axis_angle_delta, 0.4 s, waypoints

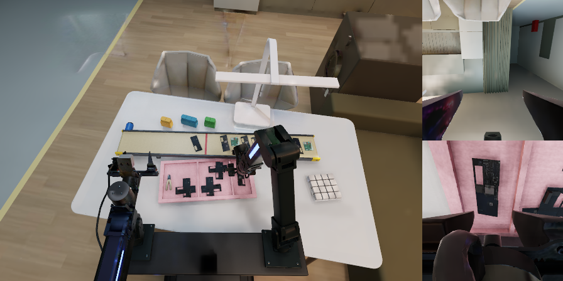R 337 -141 54, 29 3 -96, -10 100 0, 50. L 247 263 356, 100 3 -4, -3 100 -1, 84. Camera -151 -13 1073, 55 2 -84, 4 -100 0

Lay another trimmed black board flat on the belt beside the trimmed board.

right position: -0.5 9.0 4.7; rotation: 0.08 -0.97 -0.22 11.8; gripper: 5.7
left position: 0.0 0.0 0.0
